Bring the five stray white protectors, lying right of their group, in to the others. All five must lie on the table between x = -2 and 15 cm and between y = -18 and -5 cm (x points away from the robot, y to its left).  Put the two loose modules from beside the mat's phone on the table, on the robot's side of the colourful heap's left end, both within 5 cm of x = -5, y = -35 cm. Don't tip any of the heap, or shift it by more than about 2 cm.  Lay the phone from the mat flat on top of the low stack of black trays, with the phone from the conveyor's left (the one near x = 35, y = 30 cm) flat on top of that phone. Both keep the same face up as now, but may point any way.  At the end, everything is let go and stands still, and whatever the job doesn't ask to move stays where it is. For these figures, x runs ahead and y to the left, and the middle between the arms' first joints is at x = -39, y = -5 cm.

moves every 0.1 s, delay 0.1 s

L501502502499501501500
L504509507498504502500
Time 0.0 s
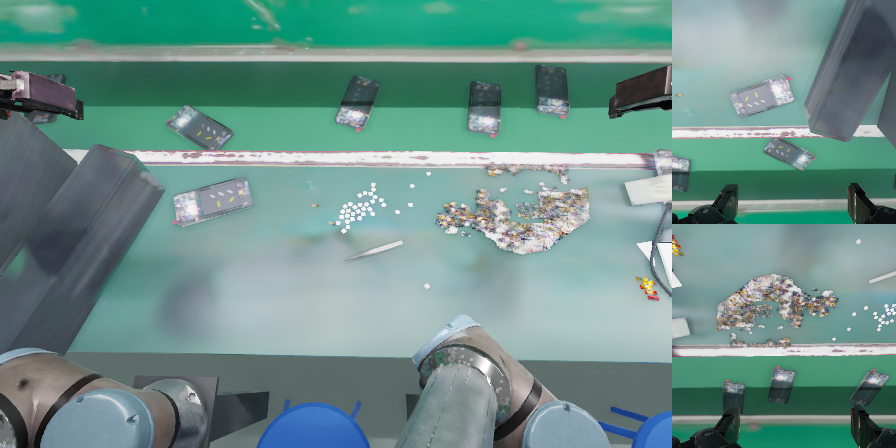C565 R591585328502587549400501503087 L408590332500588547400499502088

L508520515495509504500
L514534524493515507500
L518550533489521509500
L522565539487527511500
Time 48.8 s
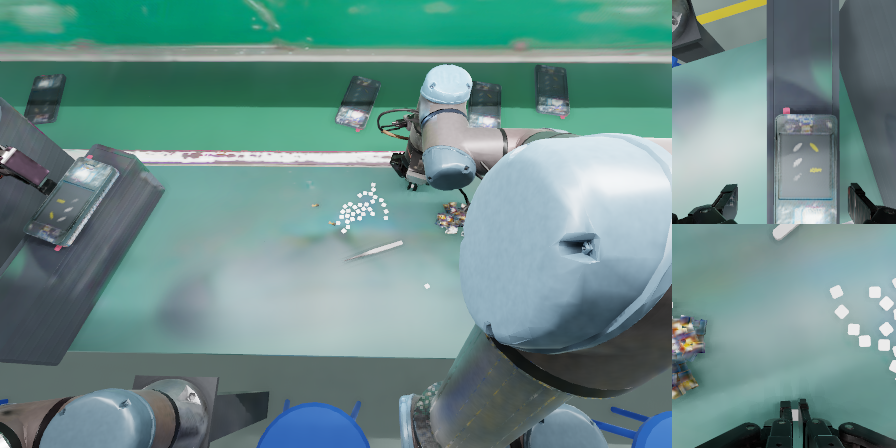C565 R543690363500600500406500534008 L375627326500600500405499532088

R474481491500500500492
R479484493
R487490496
R493494498
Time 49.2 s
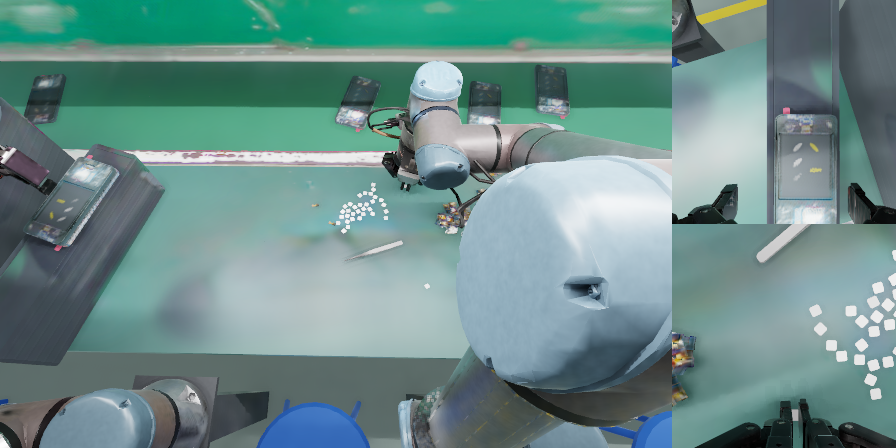C565 R538686361500600499406501533008 L375627326500600500405499532088

R496496500
R498497500
R499498501
hold
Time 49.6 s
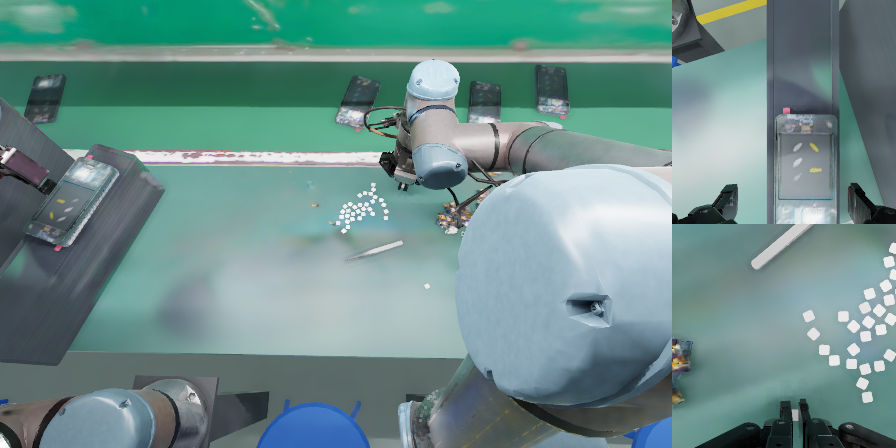C565 R537685360500600499406501533008 L375627326500600500405499532088

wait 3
R490504497500492500492
R470512489500477500492
R460516485500470500492
R465516485500473500492
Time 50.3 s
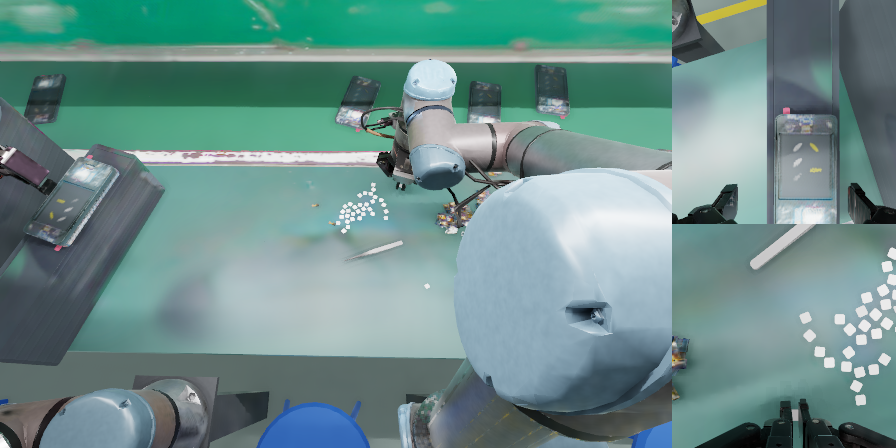C565 R534685360500600500404500527008 L375627326500600500405499532088

R475512488500481500492
R486508492500489500492
R493505495500495500492
R497503497
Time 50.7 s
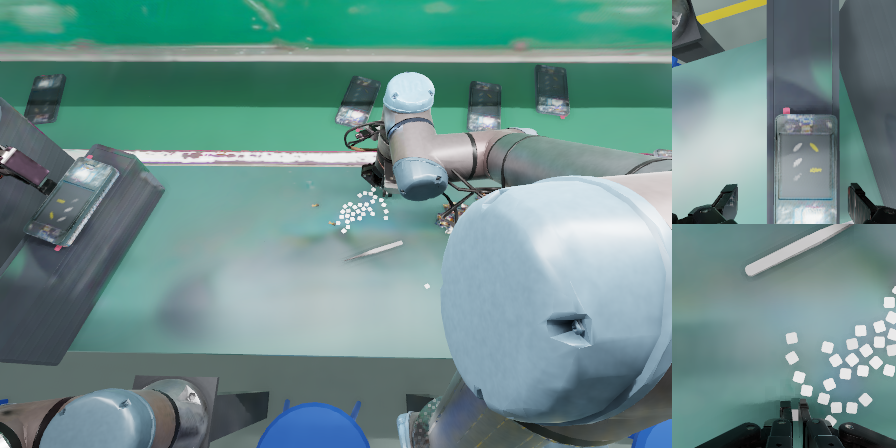C565 R527688357500600500400500509008 L375627326500600500405499532088

R498503498
R499502498
R500502499
hold
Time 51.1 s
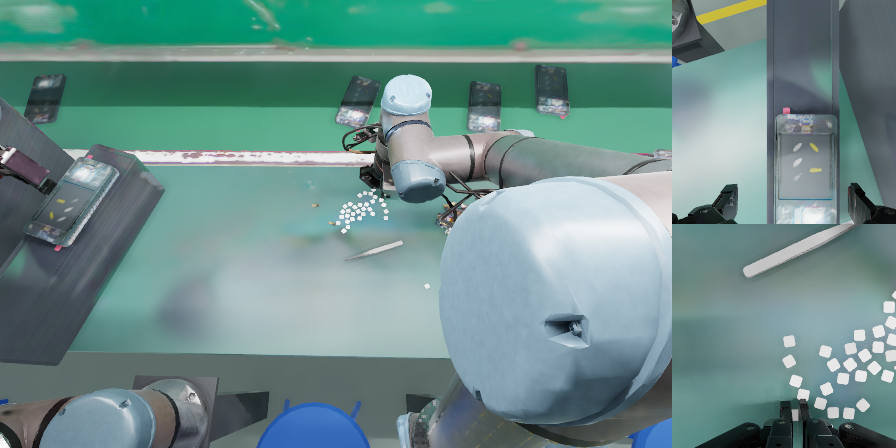C565 R526689357500600500400500508008 L375627326500600500405499532088

hold
hold
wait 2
R501499500500500500514
R500499500500500500508
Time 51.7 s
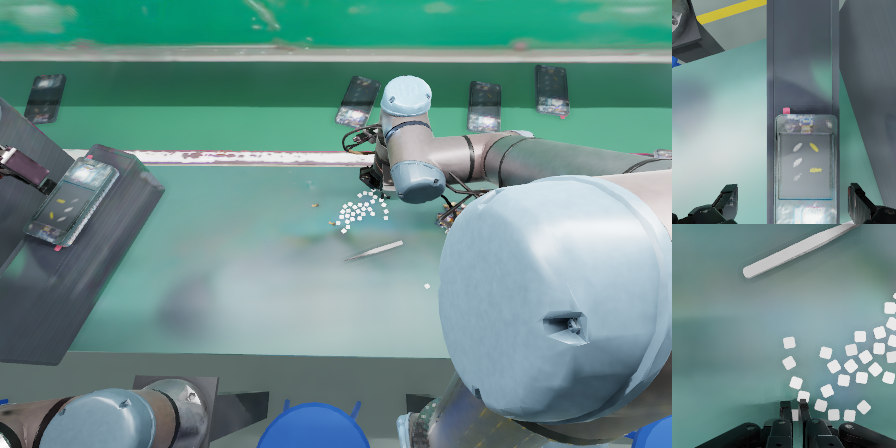C565 R526689357500600500400500508008 L375627326500600500405499532088

R500499500500500500508
R500499500500500500508
R508493505
R516487509
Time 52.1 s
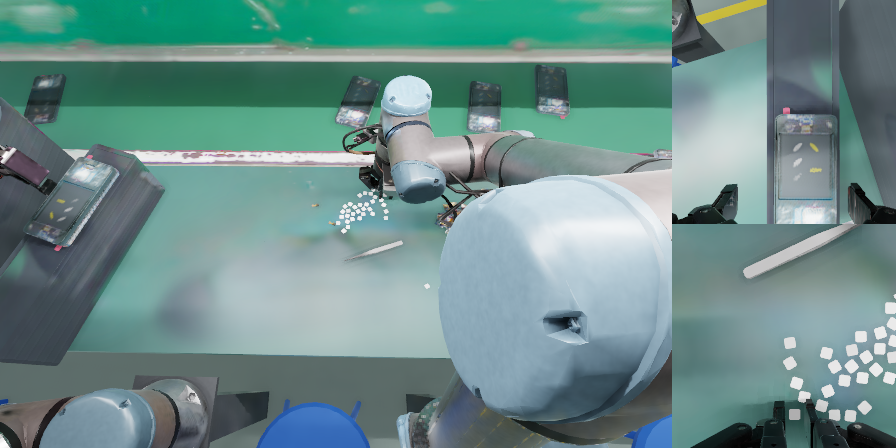C565 R527689356500600500400500508017 L375627326500600500405499532088

R516487509
R513490507
R508494505
R504497503
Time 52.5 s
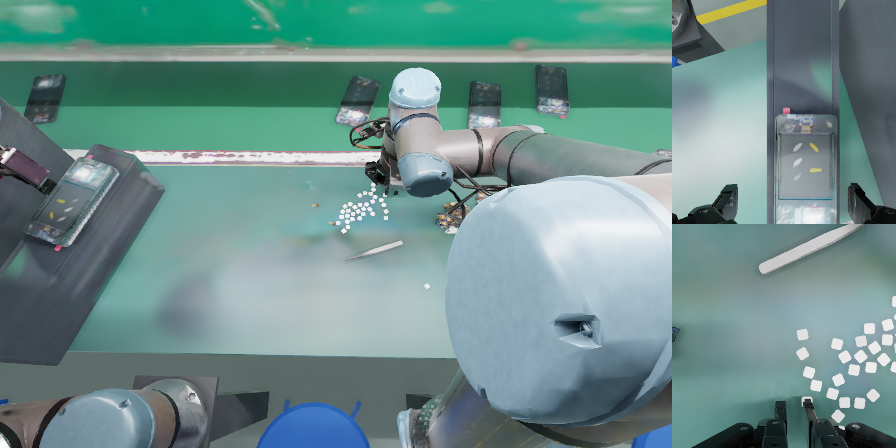C565 R530686358500600500400500508016 L375627326500600500405499532088

R501498502
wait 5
R514501508500499500500
R545502527500497500500
R578503542500495500500
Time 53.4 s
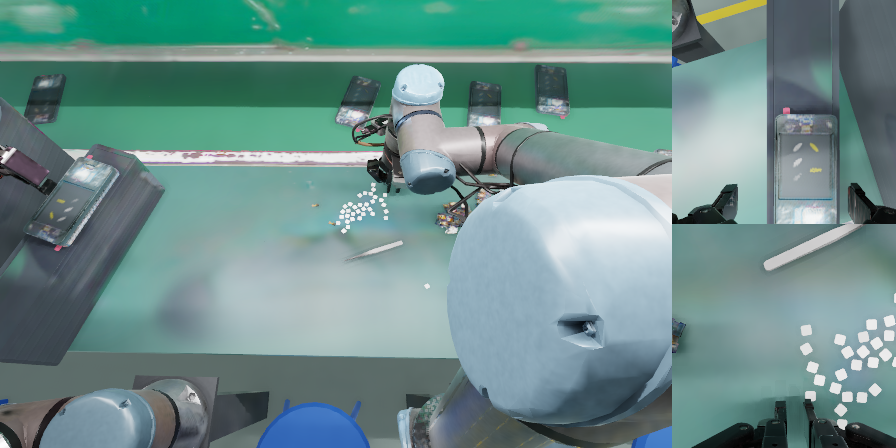C565 R532685359500600500400500508016 L375627326500600500405499532088

R587504545499494500500
R571504535499495500500
R548503522499497500500
R527503511
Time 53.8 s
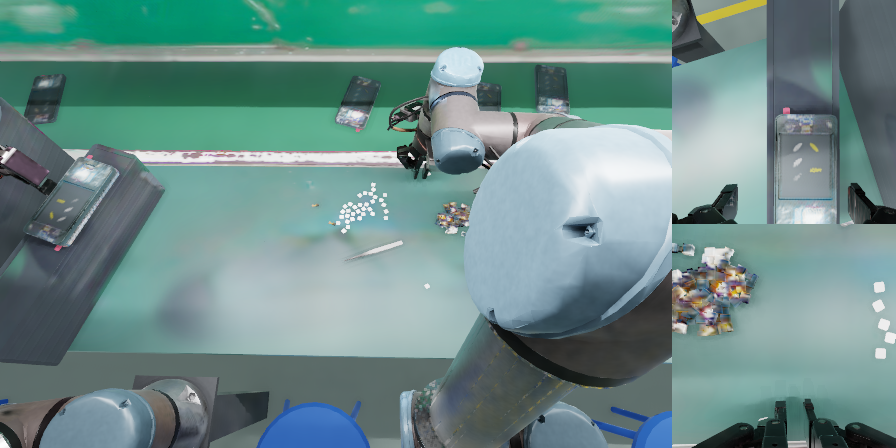C565 R549686369500600500400500503016 L375627326500600500405499532088

R513502505
R506502502
R503502500
R502501500
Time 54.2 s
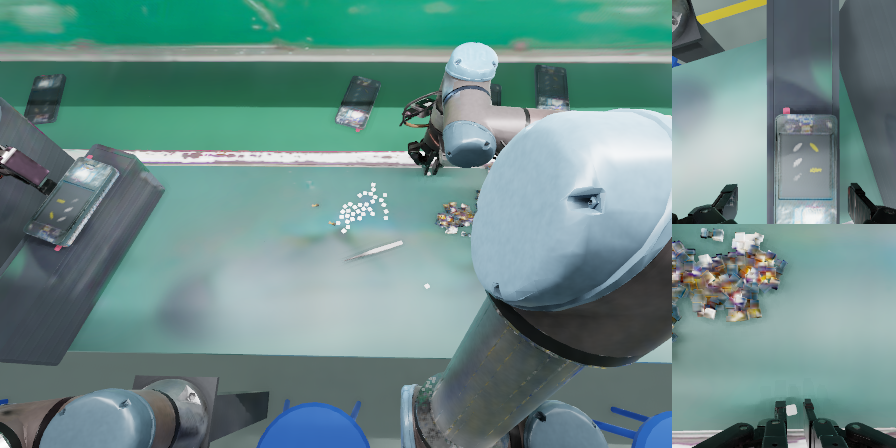C565 R554686371500600500400500502016 L375627326500600500405499532088

hold
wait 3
R499503500
R499507501
R499509501
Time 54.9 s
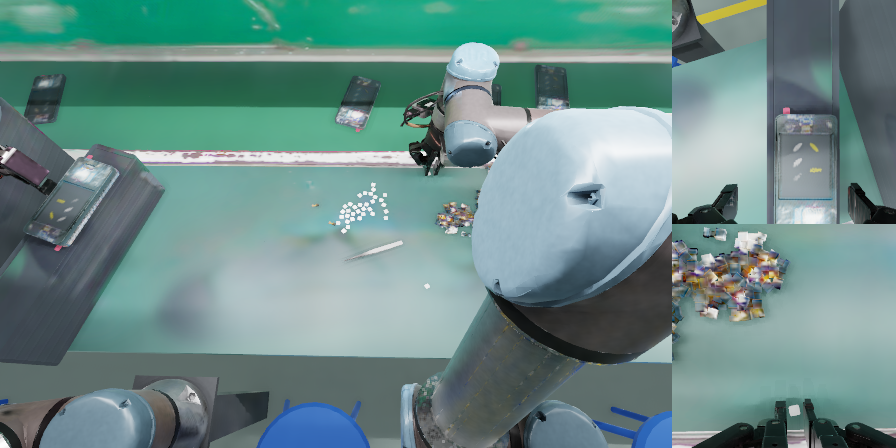C565 R554687371500600500400500503016 L375627326500600500405499532088

R499510501
R499508500
R499506500
R499504500
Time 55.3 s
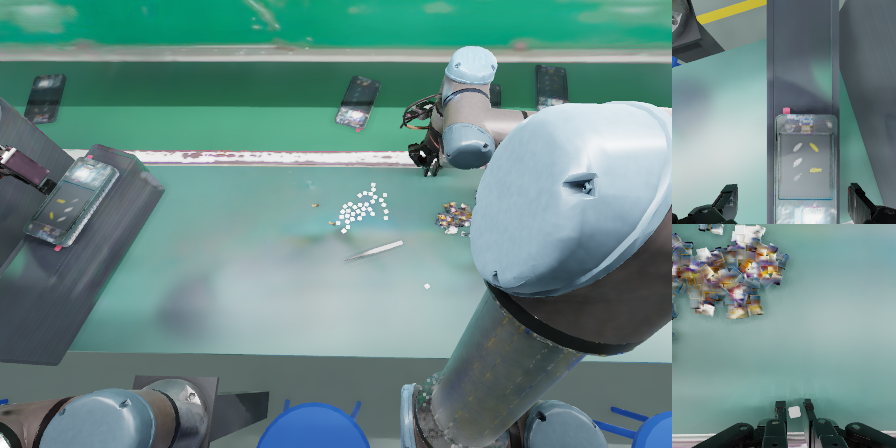C565 R554689372500600500400500503016 L375627326500600500405499532088

R500503499
R500502499500500500484
R500501499500500500484
R500501499500500500484
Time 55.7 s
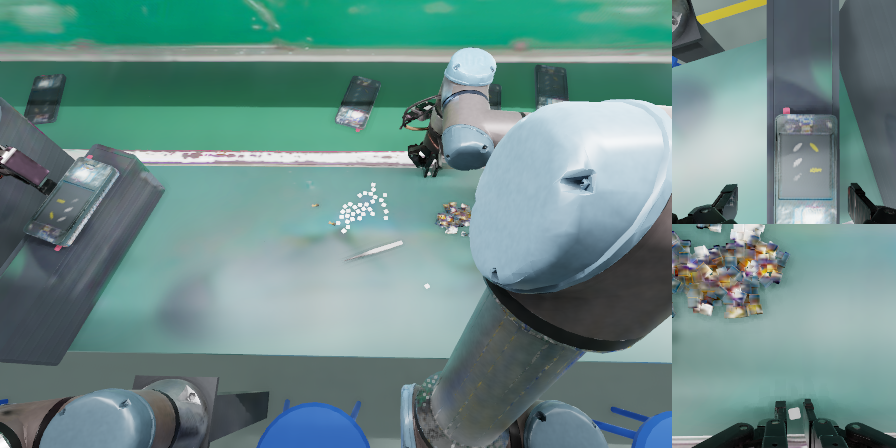C565 R554689372500600500400500503016 L375627326500600500405499532088

hold
R487491495500500500491
R474482490500500500491
R474482490500500500491
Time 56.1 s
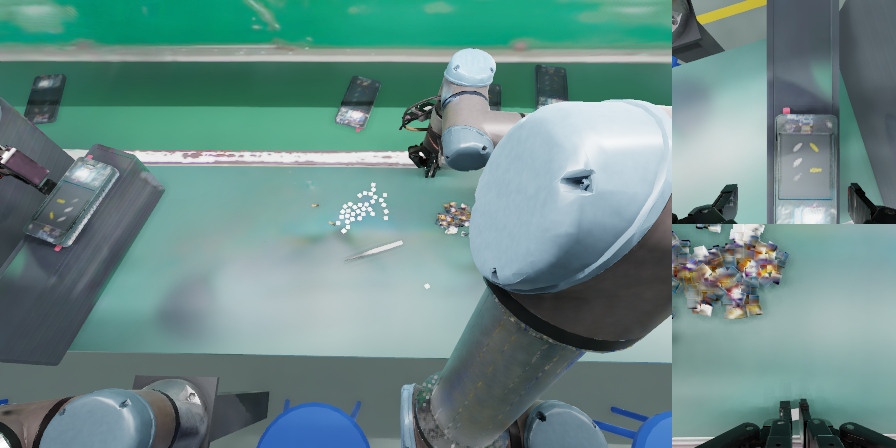C565 R553689371500600500400500503009 L375627326500600500405499532088

R479484493
R487490495
R493494498
R496496499
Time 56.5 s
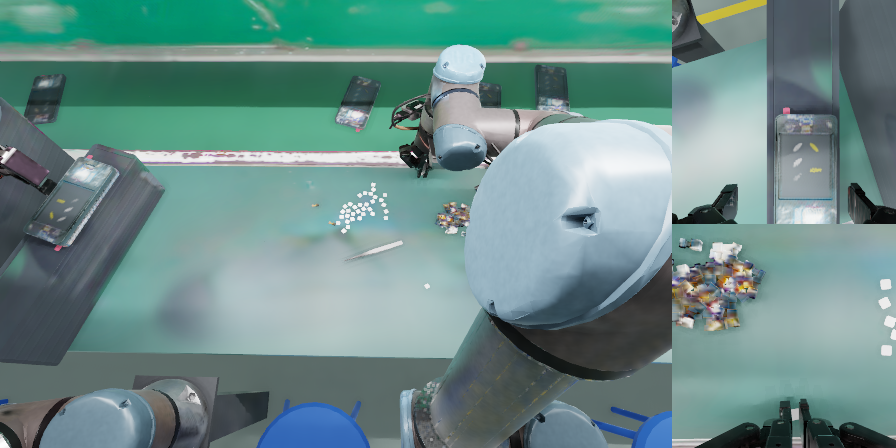C565 R548686369500600500400500503009 L375627326500600500405499532088

R498497500
R499498500
hold
hold
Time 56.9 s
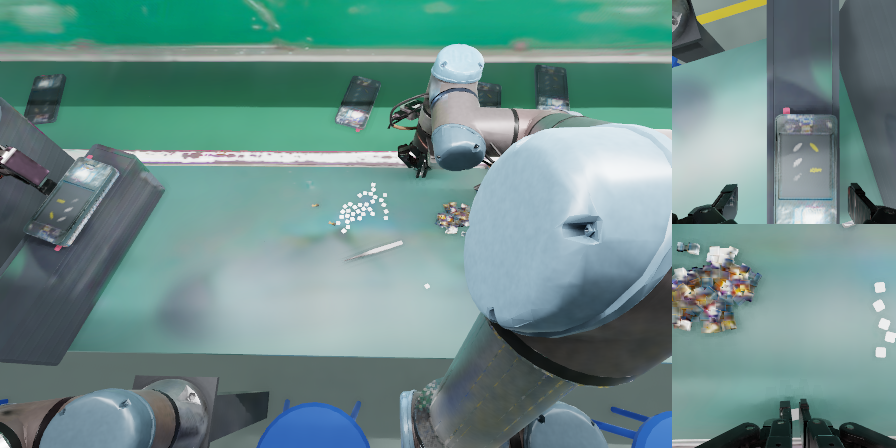C565 R547685369500600500400500503009 L375627326500600500405499532088

hold
hold
hold
R487503497500493500491
R458508486500477500494
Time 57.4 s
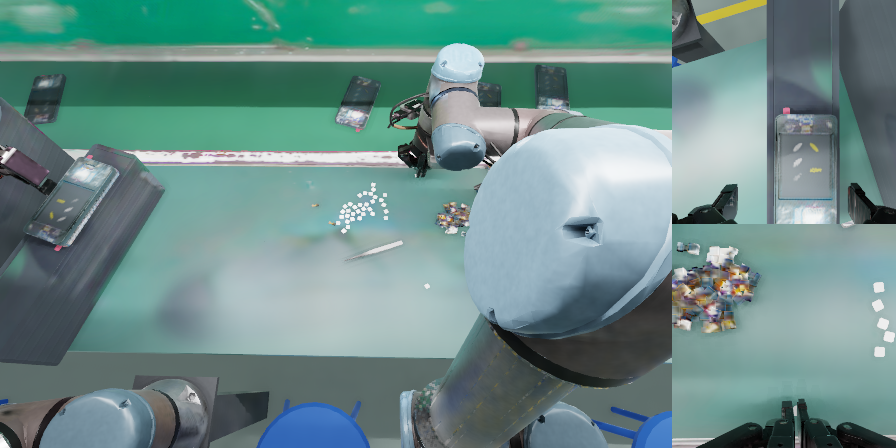C565 R547685369500600500400500502003 L375627326500600500405499532088

R430513474500461500500
R423516469500457500500
R500500500500500500500
R500500500500500500500
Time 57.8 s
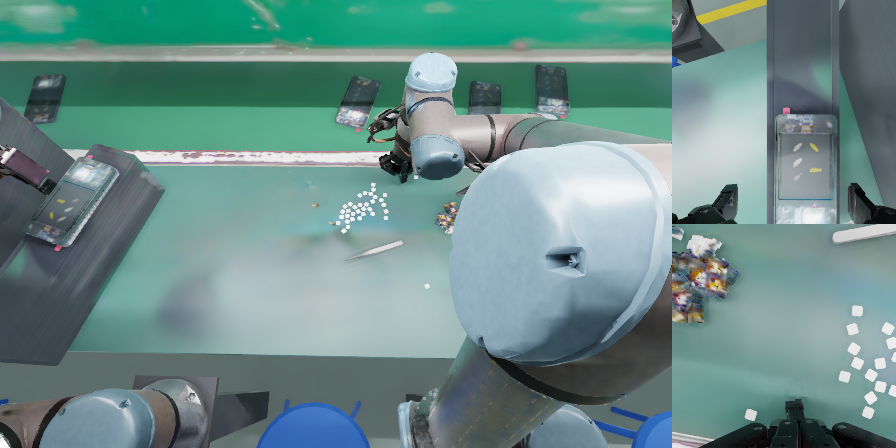C565 R535687365500600500402500479000 L375627326500600500405499532088

R514497506500508500500
R509498504500505500500
R503499501
hold
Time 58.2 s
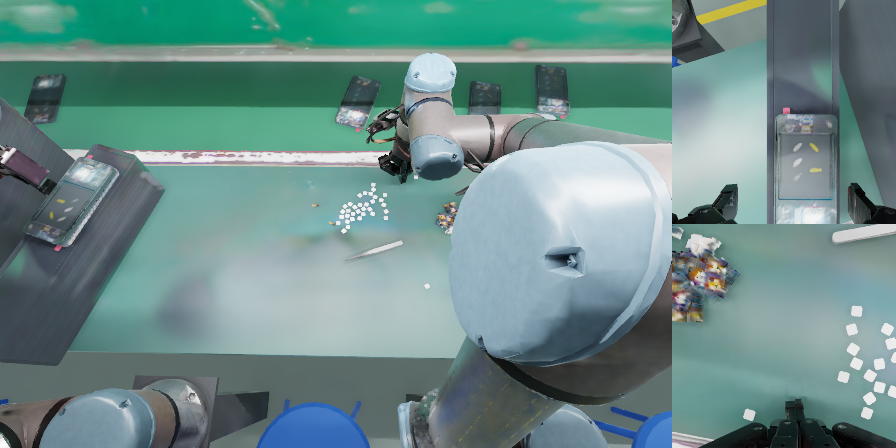C565 R537686366500600500402500482000 L375627326500600500405499532088

hold
hold
R500494500500500500516
R500488499500500500516
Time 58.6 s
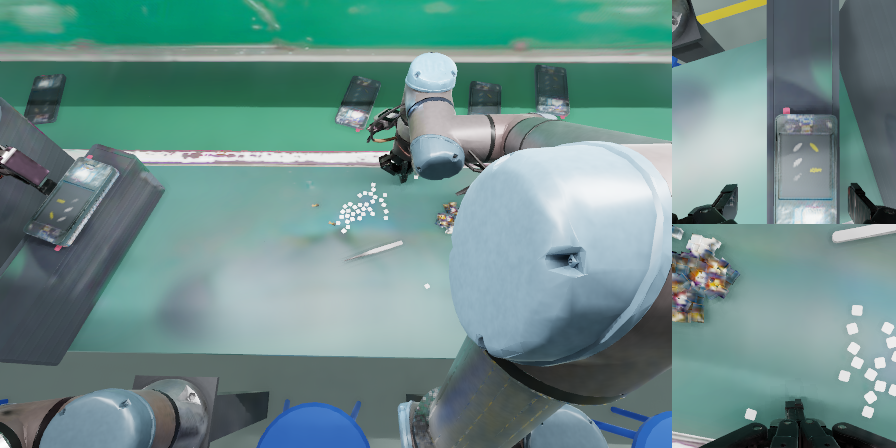C565 R537686366500600500402500483000 L375627326500600500405499532088

R500489500500500500516
R500491500500500500516
R500494500500500500505
R500497500
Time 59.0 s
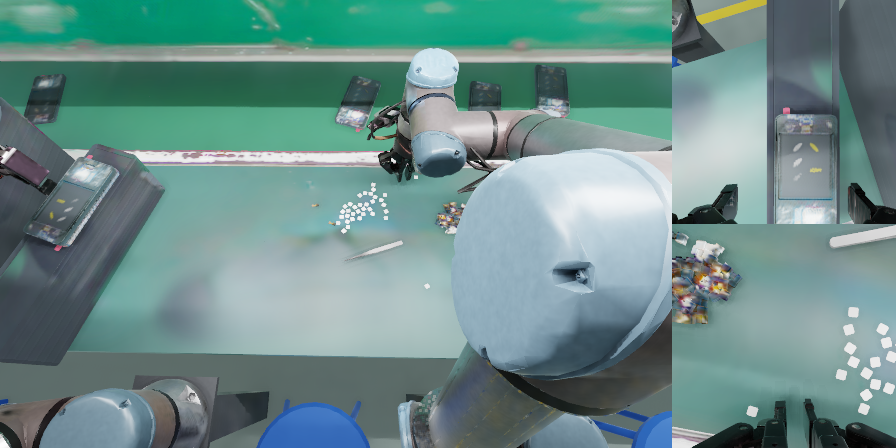C565 R537684366500600500402500483016 L375627326500600500405499532088

hold
hold
hold
hold
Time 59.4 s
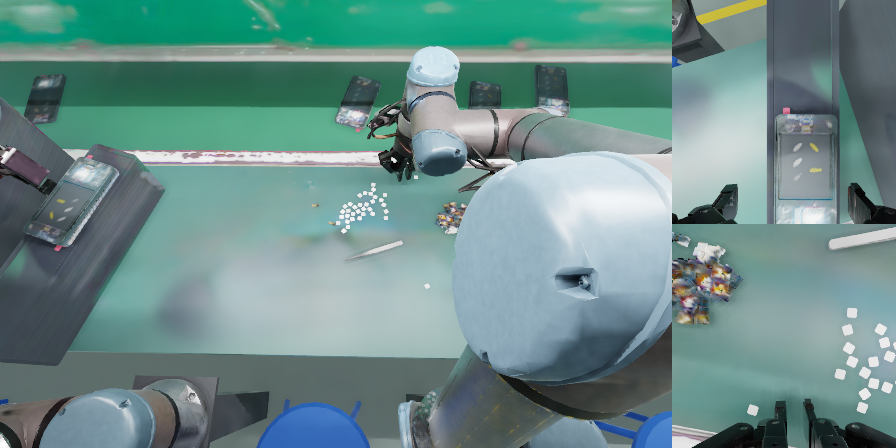C565 R537683366500600500401500483016 L375627326500600500405499532088

hold
R506502502500505500500
R518507507500517500500
R531511511500529500500
R534513511499532500500
R528511509499526500500
R519508506500517500500
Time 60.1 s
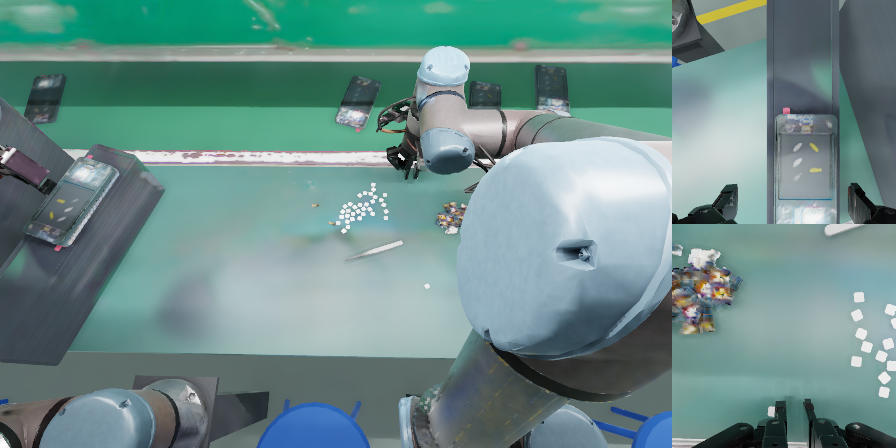C565 R542685368500600500400500501016 L375627326500600500405499532088

R510505503500509500500
R505503502500504500500
R502502500
R501502499
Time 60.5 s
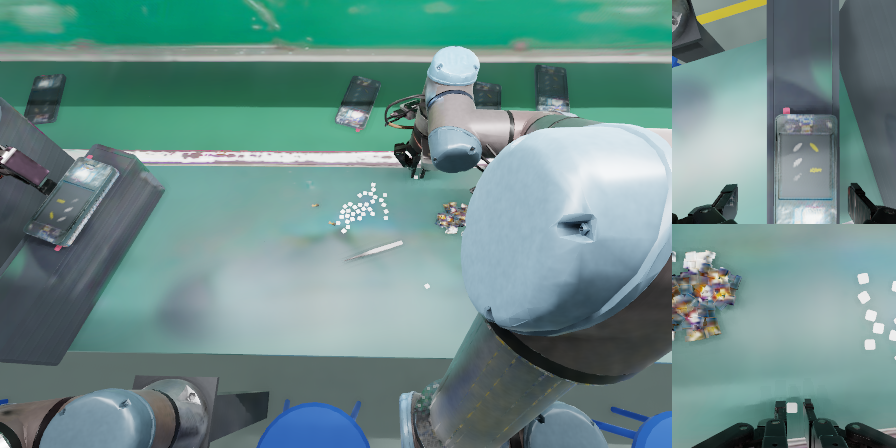C565 R546686369500600500401500512016 L375627326500600500405499532088

hold
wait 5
R500503500
R500507500
R500508501
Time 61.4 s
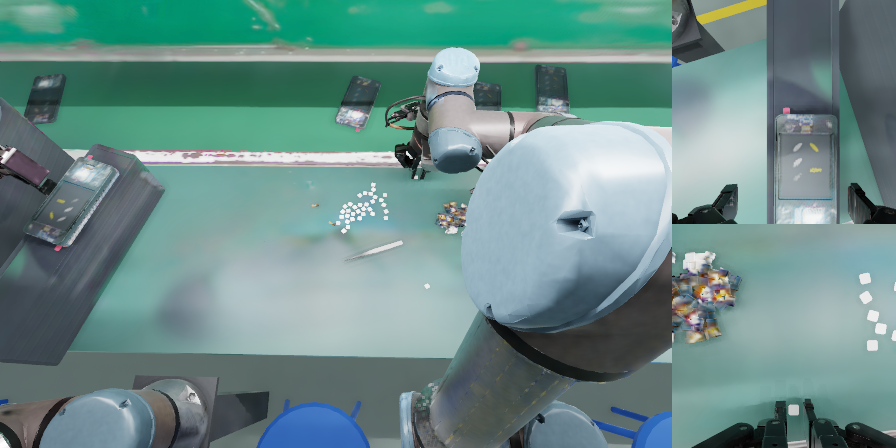C565 R546687369500600500401500512016 L375627326500600500405499532088

R500509501
R500507501
R500506500
R500504500
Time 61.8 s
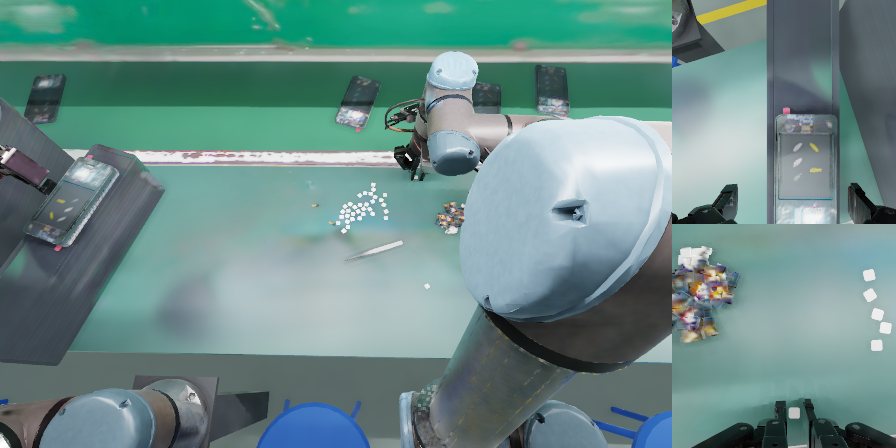C565 R546689369500600500401500512016 L375627326500600500405499532088

R500502500
R500501500500501500484
R500500500500501500484
R500500500500501500484
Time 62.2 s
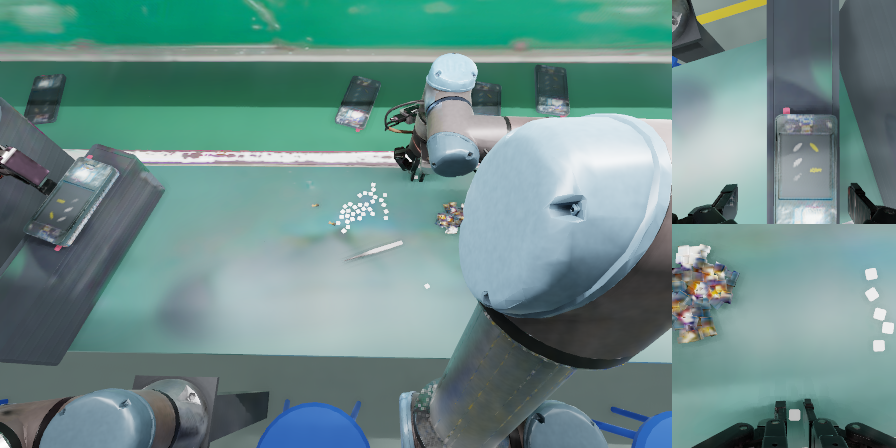C565 R546689369500600500401500512016 L375627326500600500405499532088

hold
R487491495500500500492
R474482490500500500492
R474482490500499500492
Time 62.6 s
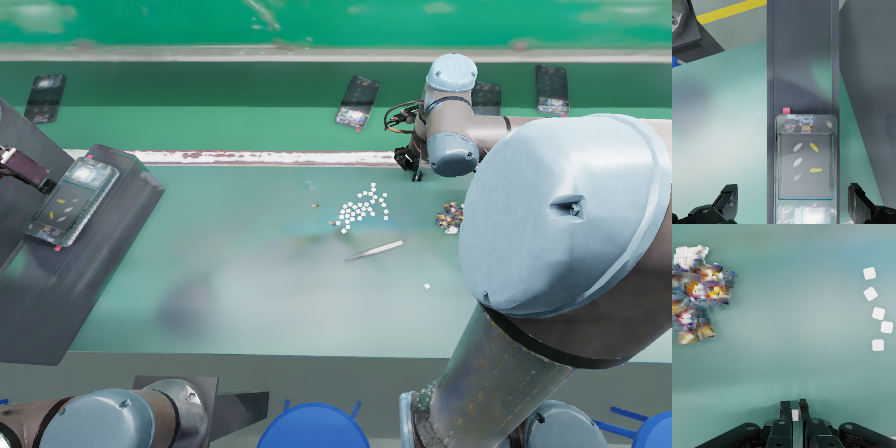C565 R545689369500600500401500513008 L375627326500600500405499532088

R479484492
R487490495
R493494498
R497496499
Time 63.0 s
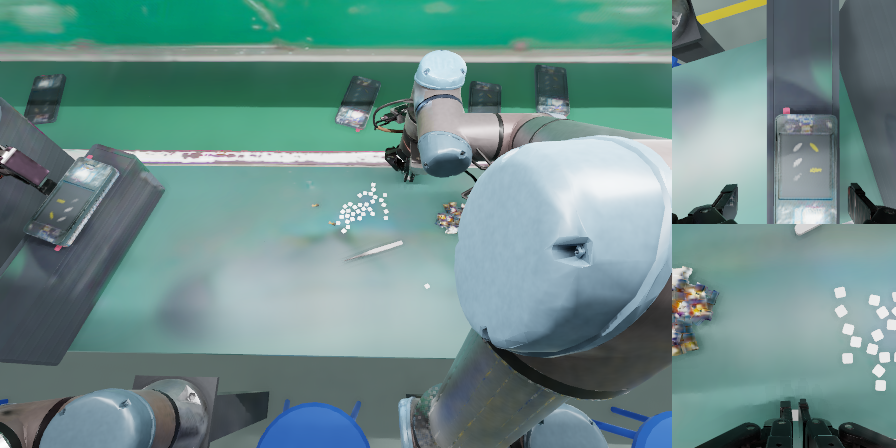C565 R540686366500600499401500513008 L375627326500600500405499532088

R499497500
hold
hold
hold
